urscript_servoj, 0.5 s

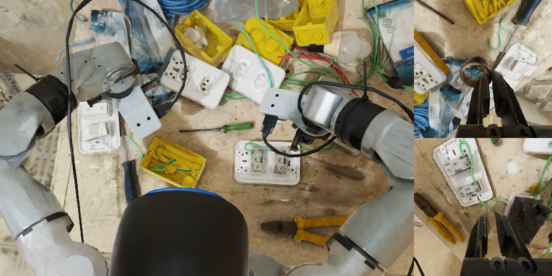R joints -102 -58 109 -2 65 52 35, 280 -170 92, -1 0 -100, 94 -34 -1, 12. L joints -91 56 -95 18 -2 -20 -71, 314 148 86, 0 1 -100, -61 79 0, 4. Camera 17 -15 883, 30 2 -95, 7 -100 0
servoj([-1.7874, -1.0064, 1.9027, -0.0391, 1.1303, 0.9101, 0.6098]) # right
rq_move(219) # right
servoj([-1.5873, 0.9761, -1.6654, 0.3148, -0.0390, -0.3467, -1.2353]) # left
rq_move(243) # left

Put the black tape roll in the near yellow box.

rq_move(222) # right
servoj([-1.5944, 0.9677, -1.6780, 0.1882, 0.0027, -0.3311, -1.2258]) # left
rq_move(255) # left
